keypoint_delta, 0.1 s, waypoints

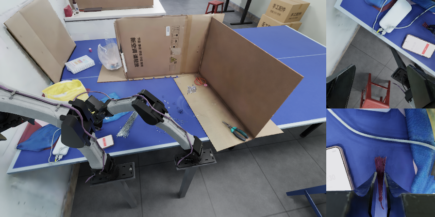R -414 752 510, -72 69 -7, -13 -4 99, 12. L -526 463 315, -38 84 39, 71 -1 71, 87. Camera 793, 0 75 67, 100 0 0

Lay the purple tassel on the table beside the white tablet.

R498519494511504468502507495 L500500501502500499502500499
